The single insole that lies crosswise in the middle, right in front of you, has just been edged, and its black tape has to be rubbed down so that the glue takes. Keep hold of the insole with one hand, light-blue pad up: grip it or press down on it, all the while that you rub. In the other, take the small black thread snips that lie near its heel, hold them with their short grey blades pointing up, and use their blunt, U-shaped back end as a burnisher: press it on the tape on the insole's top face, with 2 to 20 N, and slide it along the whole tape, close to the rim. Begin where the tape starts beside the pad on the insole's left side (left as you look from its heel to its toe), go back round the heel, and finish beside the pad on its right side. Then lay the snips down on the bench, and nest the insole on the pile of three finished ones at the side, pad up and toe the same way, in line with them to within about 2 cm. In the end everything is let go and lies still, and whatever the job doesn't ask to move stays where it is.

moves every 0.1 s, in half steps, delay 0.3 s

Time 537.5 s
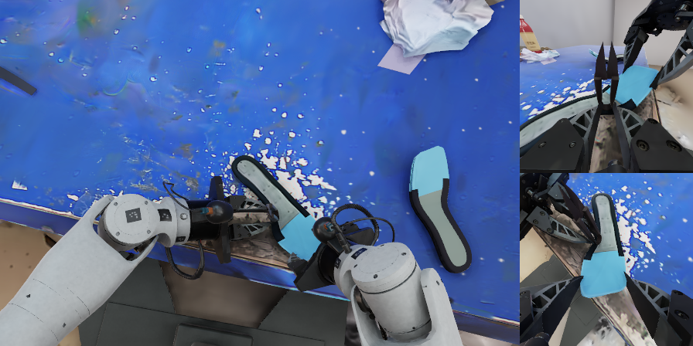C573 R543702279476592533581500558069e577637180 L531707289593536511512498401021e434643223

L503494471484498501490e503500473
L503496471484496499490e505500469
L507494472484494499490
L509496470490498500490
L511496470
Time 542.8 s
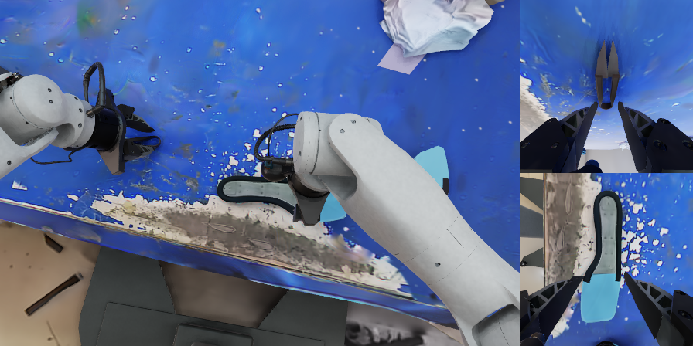C573 R538699301500600500504500600073e590625241 L473710325557581514477499597038e404615256

hold
hold
R488506502 L492488499
R479512506 L486476500
R461526509 L444458506
R449534513e463502533 L410444510
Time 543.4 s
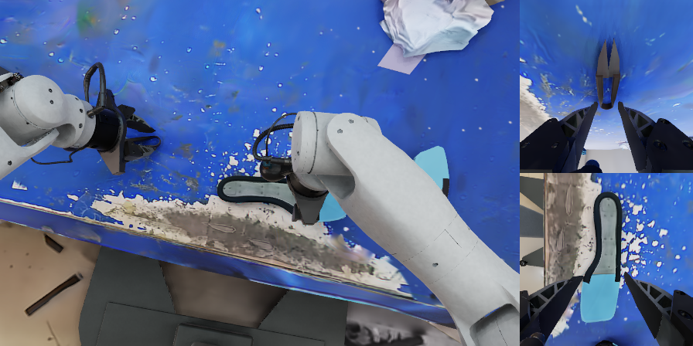C573 R537699301500600500504500600073e588626242 L474709324557581514478499598038e403614255

R461540507e470500528 L409454514
R485540509 L431468510
R496532503 L464484504
R497524496 L483494505
R502514498498500500460
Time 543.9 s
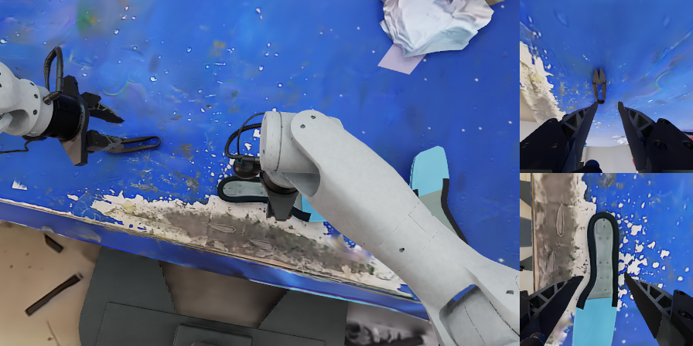C573 R528707304500600501504499600073e582627246 L459699325557581513478500598038e397607253

R502506498498500500460
R502500500500502500460
R500500500500502500460
R500500500500500500460
R502500500500500500460
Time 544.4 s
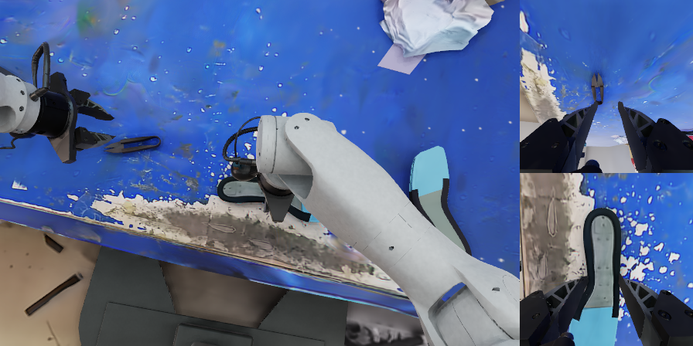C573 R528710303500600500504500600050e580628246 L457699326557581514478499597038e396606252

R502492500
R502484500
R510466500500492500490e527472516
R520454499500482500490e542460517
R551444501502458500490
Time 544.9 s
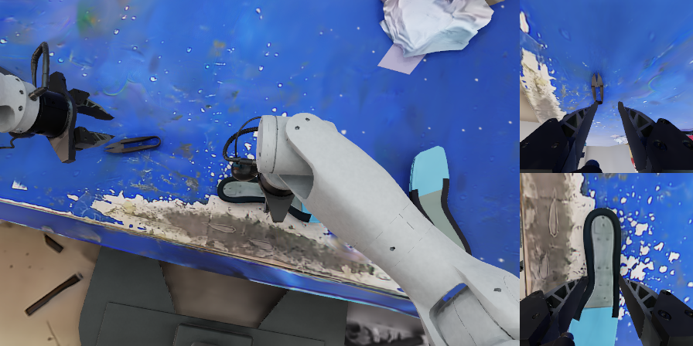C573 R528709303500600500504500600050e583626246 L456699326557581514478499597038e396606252

R568442492502438500490
R589452488502426498490
R593460486500416500490e578430480
R599476485500416500490e571430475
R600486489502418498490
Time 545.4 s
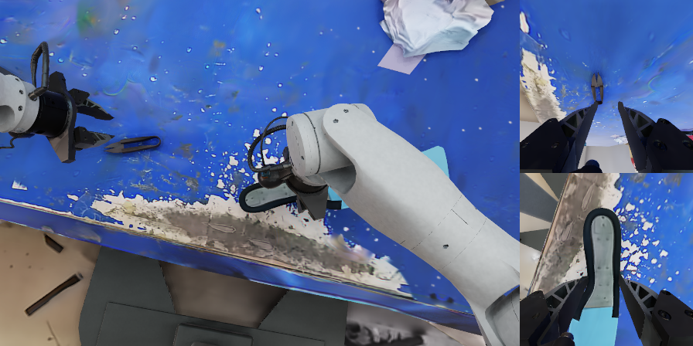C573 R541696301499600499460500592050e595616246 L456699326557581514478499597038e396605252

R597496483500418498490
R599498485500416500490
R603500484500416500490
R604500482500416498490
R595502483500424498490
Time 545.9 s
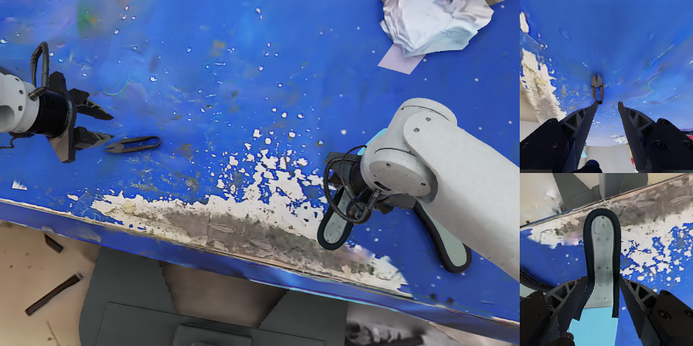C573 R565693297499600499406499533050e610602238 L456699326557581514478499597038e396605252

R584502483500434498490
R567498486500450498490
R559496488497462496490e510438508
R537496493497482496490e503468506
R513498502
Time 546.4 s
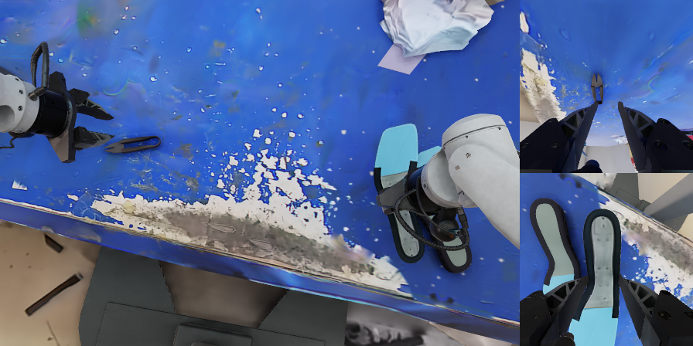C573 R585694294499600500405499470050e617591233 L456699326557581514478499597038e396605252

hold
hold
hold
hold
R516502499
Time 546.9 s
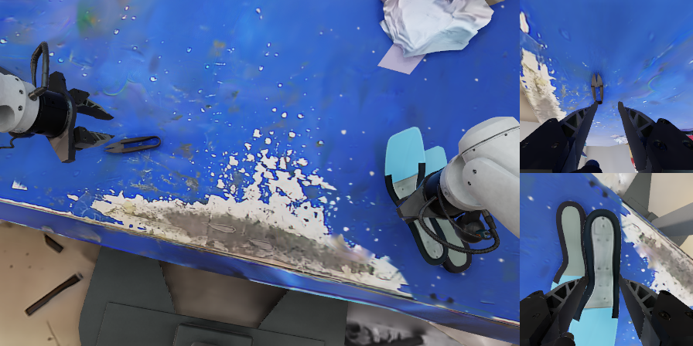C573 R589693293500600498407499463050e618584233 L456699326557581514478499597038e396605252

R530506497
R559514492
R579520488e505480493
R577526486e502484502
R563530489
R532534494
R511536496
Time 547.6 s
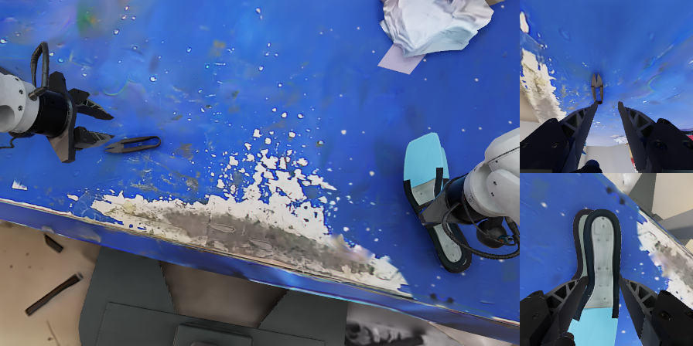C573 R603698291500600499407499462049e618583232 L456699326557581514478499597038e396605252

R499526496
R499516494
R498508498e494492513
R497504496e496492513
R500502498500498498520
